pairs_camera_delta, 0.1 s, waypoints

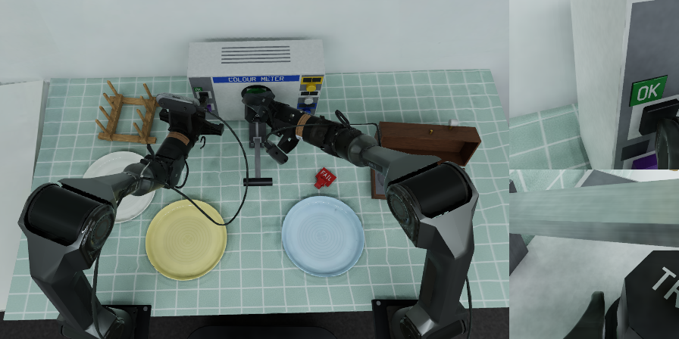R 2 -140 854, -75 -38 54, -44 -33 -84, 71. L -118 -155 863, 28 -73 63, 96 26 -13, 0. Camera 858, -2 -38 -92

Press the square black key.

R: position x=+1 y=+0 z=+1 rotation rx=-0.5 ry=-0.2 rz=+0.1 grip=+1 | L: position x=-1 y=+19 z=-10 rotation rx=+0.6 ry=-0.1 rz=-0.4
